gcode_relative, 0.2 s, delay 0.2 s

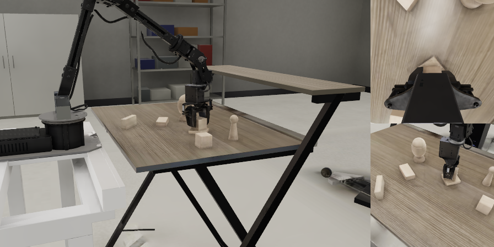R 335 6 29, 1 -1 -100, 95 32 1, 29. Camera -20 -852 252, 34 91 -24, 94 -35 0

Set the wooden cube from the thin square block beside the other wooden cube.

G91 G1 X1.5 Y-5.5 Z22.3 A0.3 B-0.3 C-0.2 S0.0
